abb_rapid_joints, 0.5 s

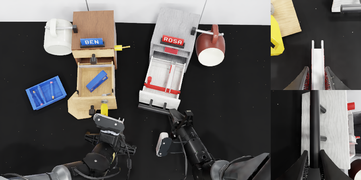R joints 42 99 -16 28 -57 -82, 302 -133 51, 86 30 -40, 46 -13 88, 13. L joints -65 94 -43 68 32 -103, 248 39 47, 61 -19 -77, -30 -95 0, 20. Camera 22 -14 884, 40 -1 -92, -2 -100 0
T_ROB_R: MoveAbsJ [42.5,99.1,-16.0,28.3,-57.0,-81.6], vmax, fine, tool0;
T_ROB_R: g_MoveTo 12.9;
T_ROB_L: MoveAbsJ [-64.9,94.2,-43.3,68.2,32.2,-102.6], vmax, fine, tool0;
T_ROB_L: g_MoveTo 19.9;

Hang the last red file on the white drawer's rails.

T_ROB_R: g_MoveTo 0.0;
T_ROB_L: MoveAbsJ [-65.0,94.4,-43.4,68.7,32.3,-103.5], vmax, fine, tool0;
T_ROB_L: g_MoveTo 0.0;
